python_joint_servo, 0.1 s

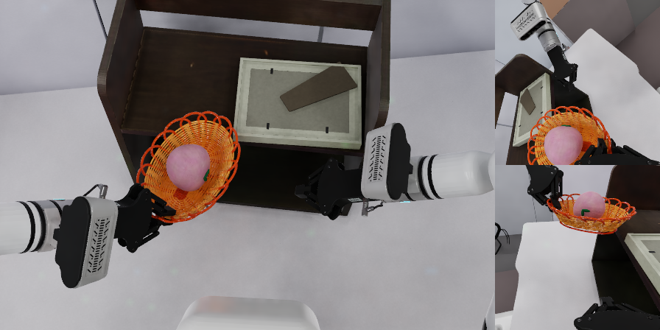R joints 25 108 -67 -88 -108 -97 112, 361 -106 231, 22 74 -64, 97 -22 8, 0. L joints -24 -105 64 121 105 108 -100, 309 92 297, 29 -67 -68, -74 30 -60, 7. Camera -3 1 1094, 43 -3 -90, -6 -100 0
right.servo_j([0.438, 1.881, -1.177, -1.540, -1.886, -1.699, 1.957])
right.gripper.move(0.000)
left.servo_j([-0.421, -1.830, 1.123, 2.111, 1.833, 1.891, -1.744])
left.gripper.move(0.007)

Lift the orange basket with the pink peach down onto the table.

right.servo_j([0.529, 1.811, -1.164, -1.579, -1.871, -1.745, 2.039])
left.servo_j([-0.335, -1.874, 1.152, 2.112, 1.832, 1.883, -1.644])
left.gripper.move(0.000)
